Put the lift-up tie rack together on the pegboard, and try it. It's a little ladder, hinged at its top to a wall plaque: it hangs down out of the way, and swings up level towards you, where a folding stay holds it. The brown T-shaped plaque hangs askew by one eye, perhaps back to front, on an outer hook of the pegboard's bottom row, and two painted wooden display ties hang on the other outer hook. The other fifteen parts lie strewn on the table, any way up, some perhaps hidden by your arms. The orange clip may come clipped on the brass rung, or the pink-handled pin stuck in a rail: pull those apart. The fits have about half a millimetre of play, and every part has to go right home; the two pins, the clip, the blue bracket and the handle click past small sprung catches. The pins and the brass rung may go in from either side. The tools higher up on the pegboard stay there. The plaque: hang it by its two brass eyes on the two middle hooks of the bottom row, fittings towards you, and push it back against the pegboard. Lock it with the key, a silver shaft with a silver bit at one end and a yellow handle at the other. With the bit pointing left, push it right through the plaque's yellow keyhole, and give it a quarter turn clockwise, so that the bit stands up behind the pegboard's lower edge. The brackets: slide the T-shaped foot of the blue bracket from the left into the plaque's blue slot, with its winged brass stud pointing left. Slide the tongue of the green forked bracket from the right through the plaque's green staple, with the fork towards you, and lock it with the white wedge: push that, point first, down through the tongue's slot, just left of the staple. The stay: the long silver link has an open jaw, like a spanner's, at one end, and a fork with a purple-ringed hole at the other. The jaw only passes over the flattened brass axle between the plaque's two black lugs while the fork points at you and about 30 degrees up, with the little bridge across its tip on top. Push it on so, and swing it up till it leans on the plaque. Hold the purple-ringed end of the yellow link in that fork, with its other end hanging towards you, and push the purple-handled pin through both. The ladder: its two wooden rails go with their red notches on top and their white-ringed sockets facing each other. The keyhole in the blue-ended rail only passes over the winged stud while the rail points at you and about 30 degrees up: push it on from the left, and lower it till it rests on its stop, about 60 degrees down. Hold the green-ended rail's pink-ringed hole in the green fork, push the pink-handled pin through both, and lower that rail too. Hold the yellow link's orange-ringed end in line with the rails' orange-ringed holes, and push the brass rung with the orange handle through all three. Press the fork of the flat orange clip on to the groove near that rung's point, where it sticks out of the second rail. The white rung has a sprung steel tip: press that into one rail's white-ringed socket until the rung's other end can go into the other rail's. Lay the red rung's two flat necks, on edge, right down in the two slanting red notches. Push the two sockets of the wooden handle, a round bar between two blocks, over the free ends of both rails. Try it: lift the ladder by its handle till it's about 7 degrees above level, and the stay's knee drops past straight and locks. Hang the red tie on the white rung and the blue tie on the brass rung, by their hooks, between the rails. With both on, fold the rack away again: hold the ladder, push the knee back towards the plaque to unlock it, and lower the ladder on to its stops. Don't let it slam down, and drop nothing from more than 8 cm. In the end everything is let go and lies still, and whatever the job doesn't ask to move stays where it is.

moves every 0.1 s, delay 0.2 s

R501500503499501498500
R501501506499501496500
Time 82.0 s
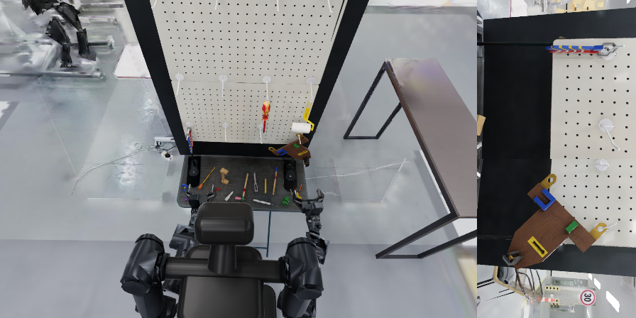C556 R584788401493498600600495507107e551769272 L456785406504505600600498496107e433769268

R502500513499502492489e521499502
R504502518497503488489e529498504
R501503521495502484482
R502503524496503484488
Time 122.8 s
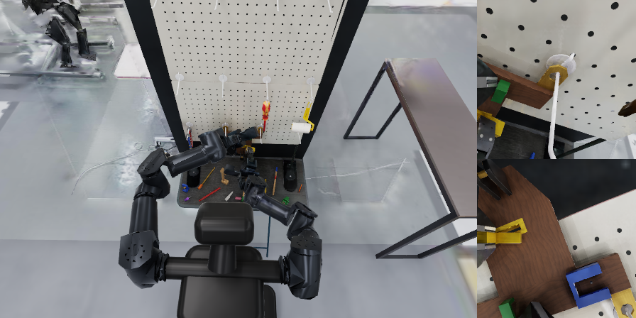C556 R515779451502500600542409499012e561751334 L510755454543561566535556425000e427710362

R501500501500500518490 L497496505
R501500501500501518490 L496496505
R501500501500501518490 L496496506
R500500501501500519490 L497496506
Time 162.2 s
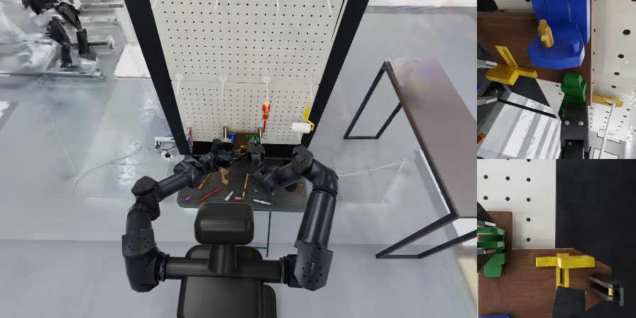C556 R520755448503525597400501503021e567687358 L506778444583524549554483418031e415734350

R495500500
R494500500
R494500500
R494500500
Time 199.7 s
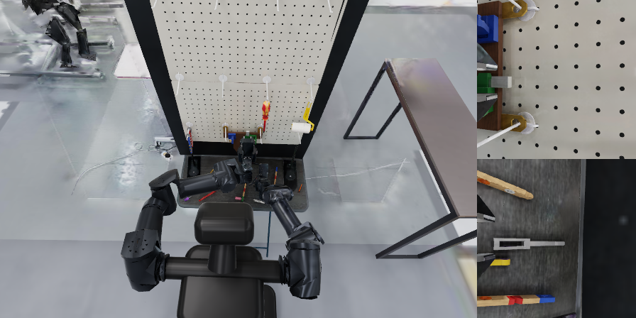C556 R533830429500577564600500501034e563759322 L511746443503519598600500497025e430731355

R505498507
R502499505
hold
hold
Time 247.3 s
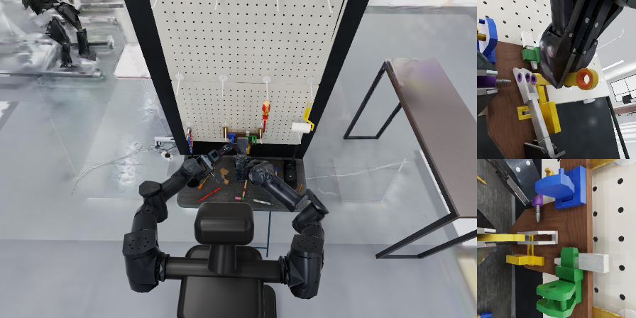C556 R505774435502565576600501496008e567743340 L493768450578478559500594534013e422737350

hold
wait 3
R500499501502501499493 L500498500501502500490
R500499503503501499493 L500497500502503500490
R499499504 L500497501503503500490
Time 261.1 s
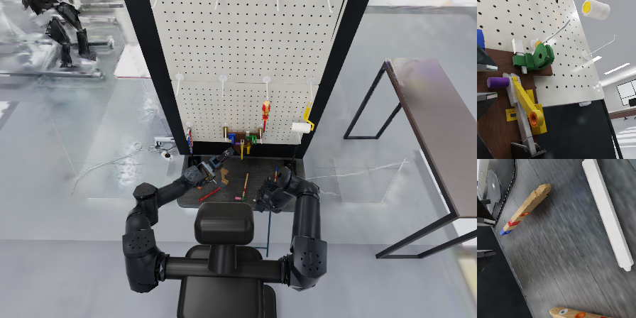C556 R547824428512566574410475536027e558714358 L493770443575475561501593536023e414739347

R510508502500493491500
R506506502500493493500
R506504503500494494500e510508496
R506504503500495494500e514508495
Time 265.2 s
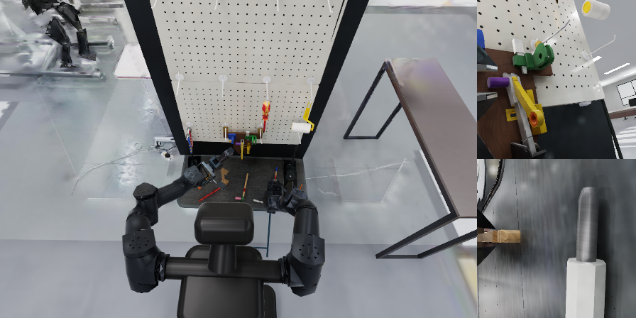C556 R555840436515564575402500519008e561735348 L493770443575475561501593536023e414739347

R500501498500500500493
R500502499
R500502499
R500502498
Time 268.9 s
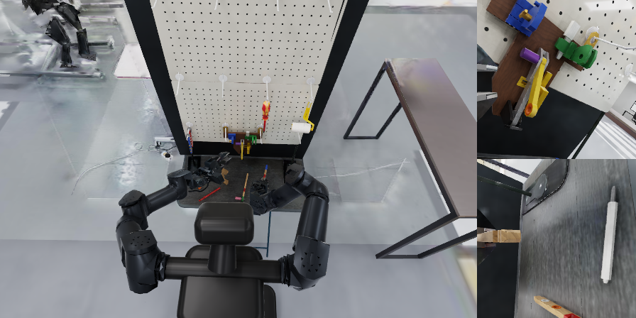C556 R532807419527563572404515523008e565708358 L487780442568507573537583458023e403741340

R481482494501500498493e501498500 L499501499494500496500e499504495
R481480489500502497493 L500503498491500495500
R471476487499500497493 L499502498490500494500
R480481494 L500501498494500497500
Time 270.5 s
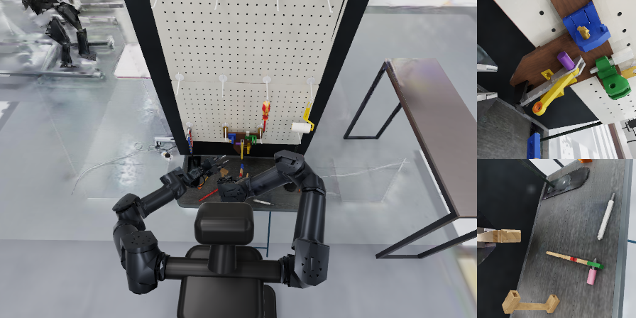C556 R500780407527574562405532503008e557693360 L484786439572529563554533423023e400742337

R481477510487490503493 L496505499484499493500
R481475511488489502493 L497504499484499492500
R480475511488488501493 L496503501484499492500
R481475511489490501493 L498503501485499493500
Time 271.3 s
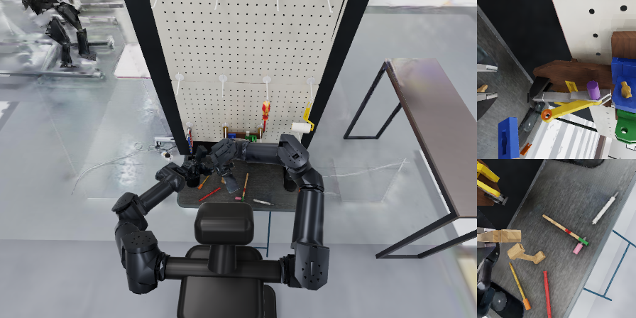C556 R486763412508593535409521464008e550683360 L481792438578540547558481420023e401741339

R498470525501515508493 L499500502495499497500
R501469525503517508493e506502500 L501498502
R502473522503514507493e507504500 L501498502
R500481515501511507493 L502497501
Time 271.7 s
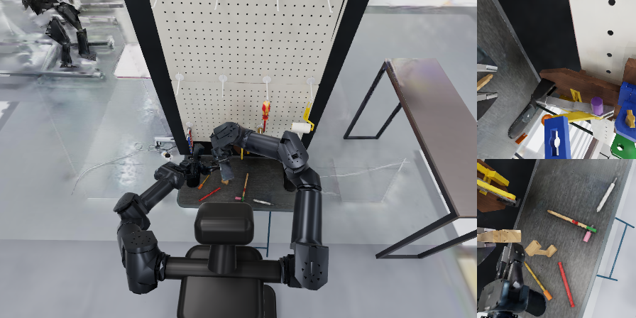C556 R485752420505594534403512481008e549682360 L480793437580541544557470423023e403741340

R501485513501510505493 L502497501
R501488513501508504493 L502497501
R501489512501507504493 L502497501
R500490510501506503493 L502497501
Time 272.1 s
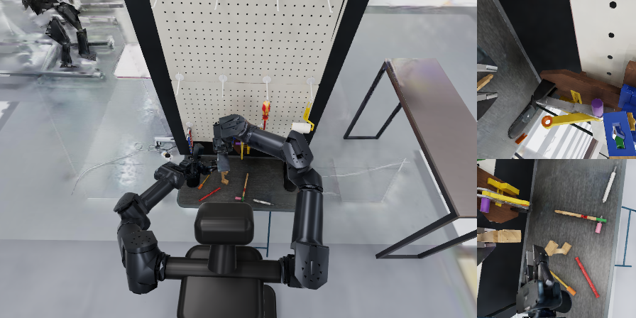C556 R485746425503594534400505495008e550683360 L480793437580541544557470423023e403741340

R500496508501504502493 L502498501
R500500508501503502493e499508501 L502499500
R500503507500503502493e499510501
R500503503
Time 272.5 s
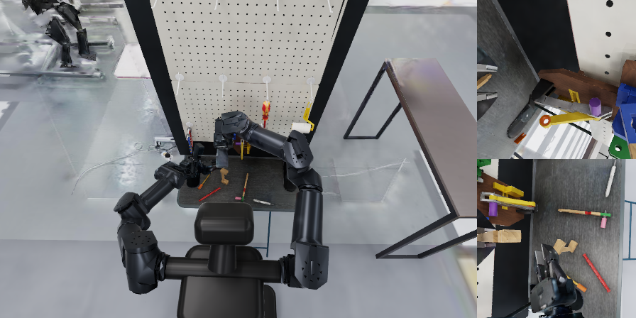C556 R485745429502593536400502501008e549683360 L480793438580540544557470423023e403741340

R500502503
R500503503
R500503502
hold
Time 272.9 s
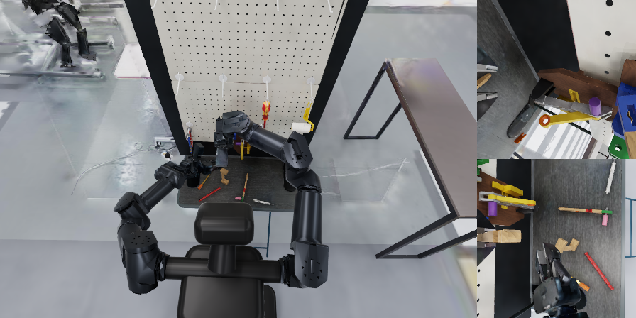C556 R485746430502594535400501503008e549685361 L480793438580540544557470423023e403741340

hold
hold
R501500501501500500493
R503500501502501501493
R504501500
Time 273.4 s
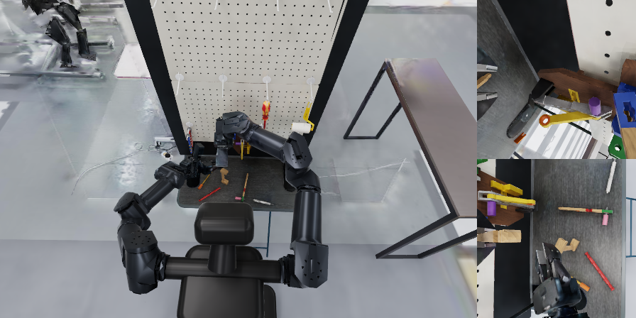C556 R485747430502594535400501503008e549686361 L480793438580540544557470423023e403741340

R506501499502501501493
R503500499
R502500499
R502499500
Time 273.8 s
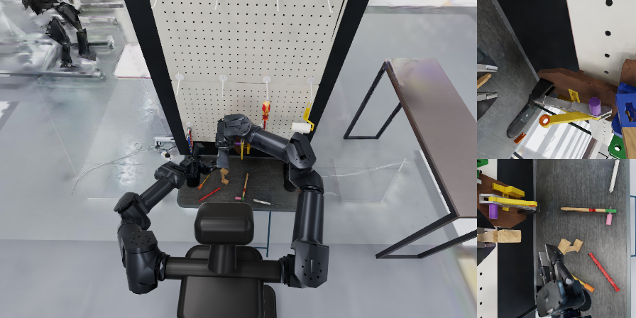C556 R487747430501593538400500504008e552686360 L480793438580540544557470423023e403741340

R504499500
R505499500
R506499500
R507499500
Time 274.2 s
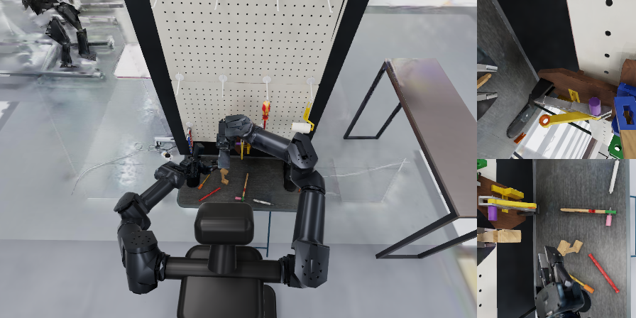C556 R488747430501593538400499504008e554686360 L480793438580540544557470423023e403741340

R509499500e507506500
R508500501e505506500
R504500500
R504500500
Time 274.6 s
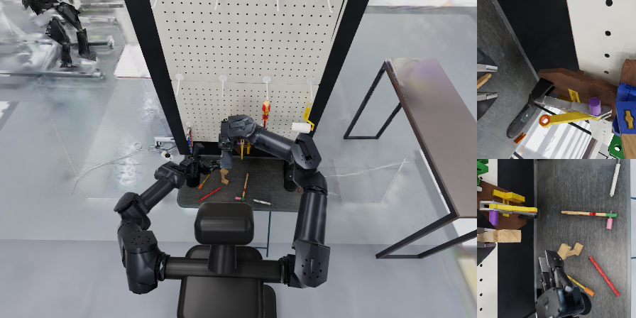C556 R490747430501593538400499504008e556687360 L480793438580540544557470423023e403741340

R504500500
R503500501
R502500501
R502500501
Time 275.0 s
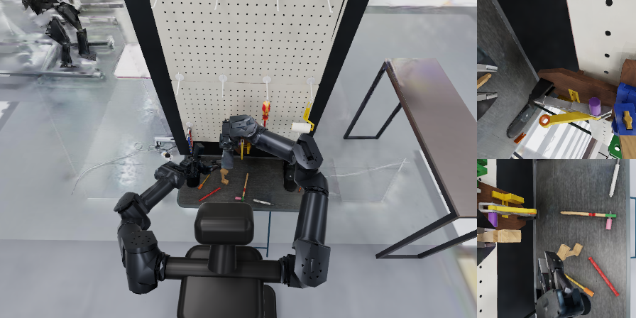C556 R491747430501593538400499504008e557687360 L481793438580540544557470423023e403741340

R502500501
R502500501
R502500501
R502500501
R502500501
R502500501
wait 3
R501501500501500499505
R501502499503500499500
R500506497508500499500 L497498496501499501500
R500510496512500499500 L494497493503497501500
R500514493515500500500 L485495483506493501500
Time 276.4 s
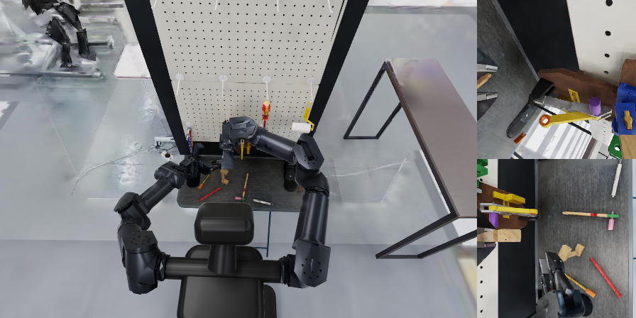C556 R491748430502590543400500504008e559689360 L481792437580540545557471423023e401741338

R500517493517500500500 L481493475509490501500
R501520494517500499500 L480493470509490501500
R501521494517500499500 L482493469509490501500
R500521495517500499500 L486495477507493501500
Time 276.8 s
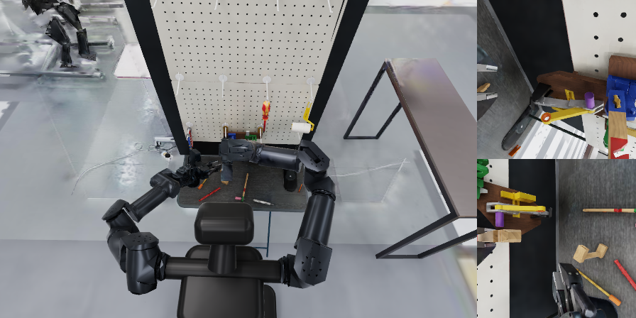C556 R490752429502576565400500504008e566694359 L474788430572535560568481429023e391743329

R500521495516500499500e504529497 L491499483504496500500
R501522497516500499500e501531497 L495499493502498500500
R501523498516500500500 L497501497
R500522500516500499500
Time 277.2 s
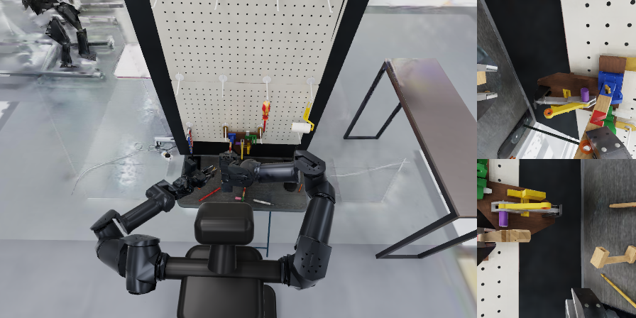C556 R490758428503556583400500504008e567704358 L470787423567531567573486433023e385743320

R500522501516500499500
R500522503516500499500
R500521504516500499500
R500520506516500499500
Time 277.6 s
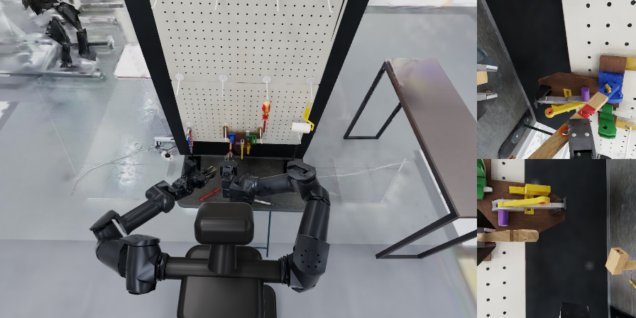C556 R491765430503531595400499503008e564715356 L470787423567531567573486433023e384743320

R500519507516501499500e484535489
R500514504509501499500e490526491
R500512503506501500500
R499509505509500501500
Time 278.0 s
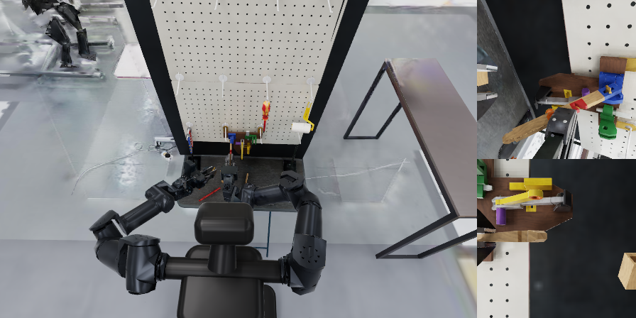C556 R491770433504510599400500504008e558726353 L469787423567531567573487433023e384743320

R499510505508500500500
R499509504507500500500
R499508504507500500500e488520489
R499507503505501500500e491518489
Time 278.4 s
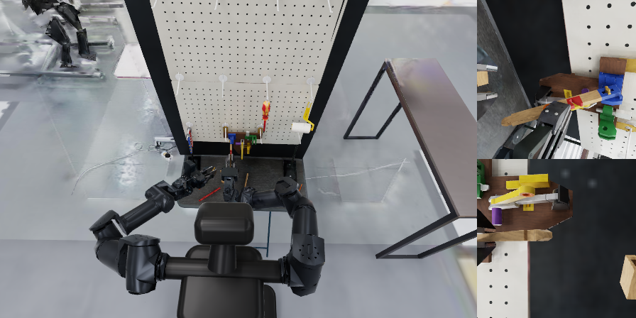C556 R491772435503498600400500503008e554732350 L469787423567531567573487433023e384743320

R499506502503501501500
R499506503504501501500
R499506502
R499505501501501500500
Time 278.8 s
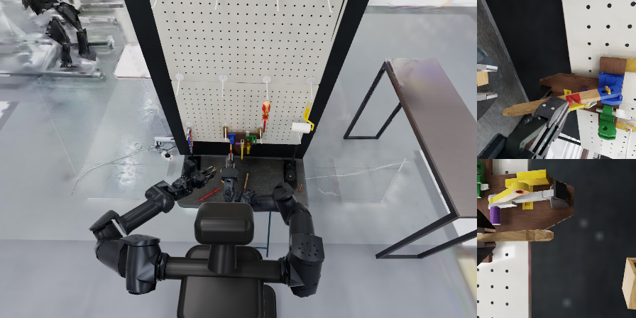C556 R491773437503487599400500503008e550738347 L469787423567531567573487433023e384743320

R499504500
R499504499e501505496
R499503499e502504497
R500504500
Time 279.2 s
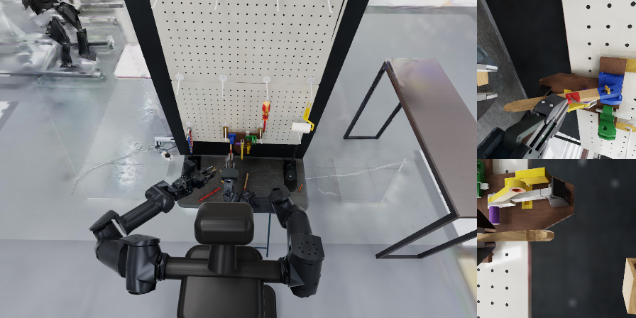C556 R491774437504485599400500504008e547740345 L469787423567531567573487433023e384743320

R500504500
R500503499
R500503499
R500503499
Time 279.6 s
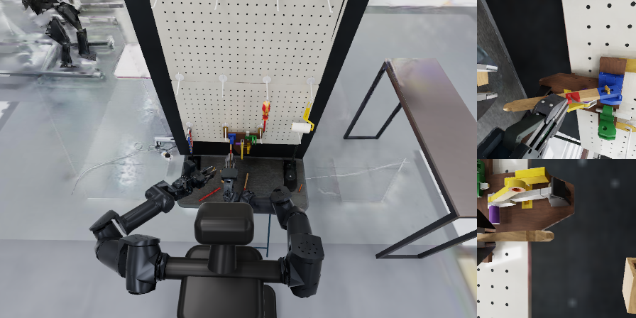C556 R491774437504485599400500504008e547741345 L469787423567531567573487433023e384743320

R500503500
R500503500
R500503499
R500503499
R500503500
R500504499499500500514
R500505499499500500505
R498504498499500500507
R495502497
R495502491
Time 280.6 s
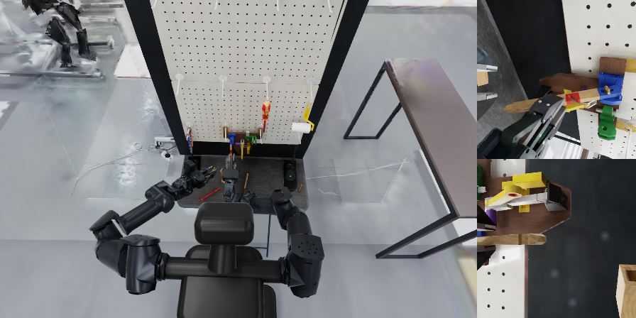C556 R492775437504486599400500505016e548742345 L469787423567531567573487433023e384743320

R494502486
R494503480499499502500e511506494
R495503475499499503500e513508493
R499506479498500508500
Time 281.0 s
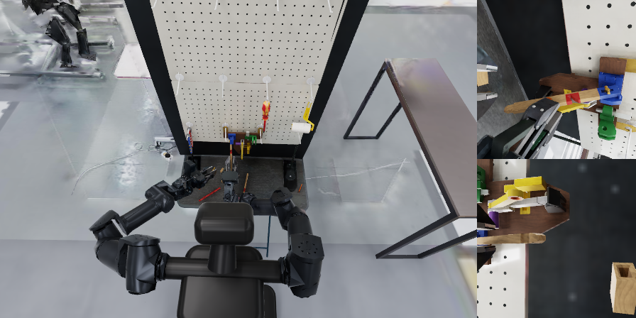C556 R491776433504485599400501504017e549743344 L469787423567531567573487433023e384743320

R499505485498500511500
R501504492498500515500
R501503496498500518500
R502504499498501519500
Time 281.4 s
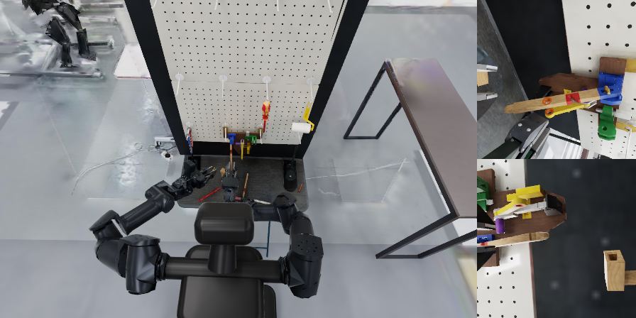C556 R493778426507488599401486505018e551746340 L469787423567531567573487433023e384743320

R501504499498501520500e489516483
R501504499498501520500e490516482
R503506499498501520500
R503505499498501520500
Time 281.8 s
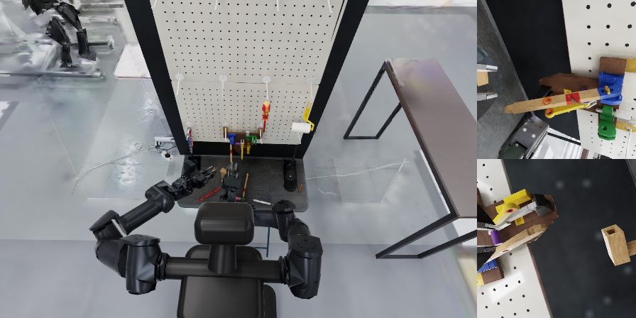C556 R495779427511492599409460507018e548751335 L469787423567531567573487433023e384743320

R502504499498501520500
R501503499498501520500
R501503499498501520500
R501502499499501520500
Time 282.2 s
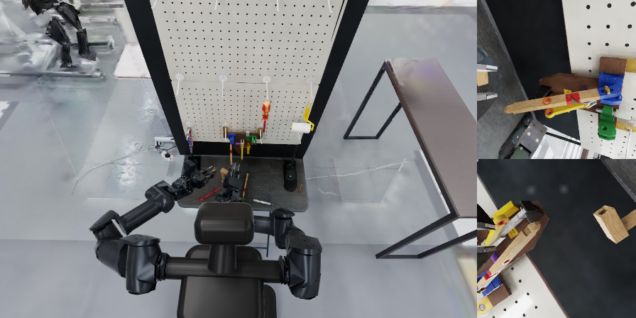C556 R498781427514498599423437509018e545755330 L469787423567531567573487433023e384743320

R501502499499501521500
R501502499498501521500
R501502500498501520500
R502501500499501520500
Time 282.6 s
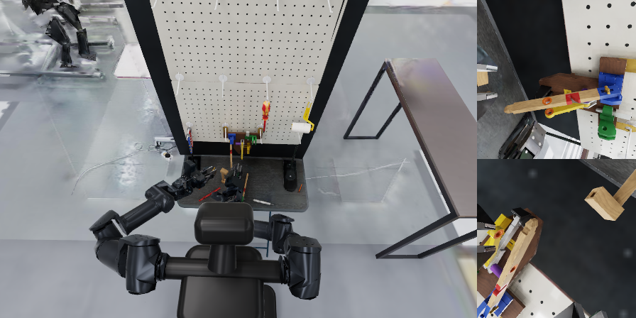C556 R501783427516504599443418512018e544758326 L469787423567531567573487433023e384743320

R503502500499501521500e499509485
R503502500499501521500e501509485
R505504499498502521500
R504501500498501520500
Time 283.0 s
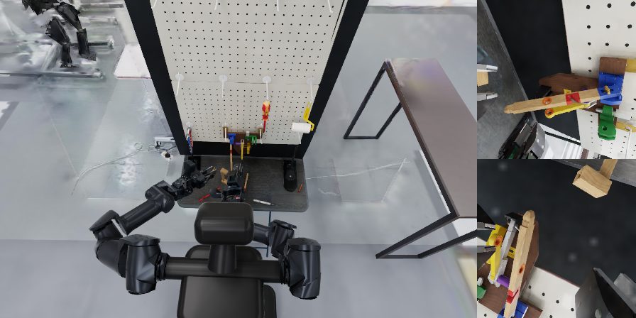C556 R503785428515509598468406514018e544761321 L469787423567531567573487433023e384743320

R504501500499501520500
R505500501499502520500
R504501500499502521500
R504500501499501521500
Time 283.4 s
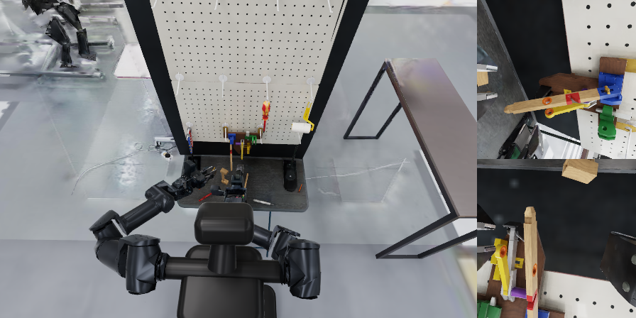C556 R505787428513516598495402517018e546763316 L469787423567531567573487433023e384743320

R505501500499502520500e509503494
R506500501500502520500e510502495
R505497502500501520500
R506498501499502520500
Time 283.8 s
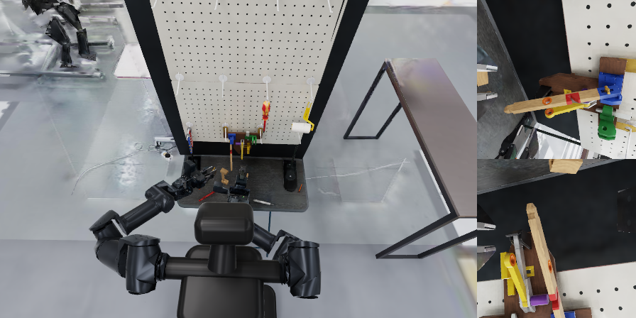C556 R507789428511521597520404518018e548765312 L469787423567531567573487433023e384743320

R506500501499502520500
R505500501500502520500e508502493
R506500501500502520500e510501494
R507497502500501519500
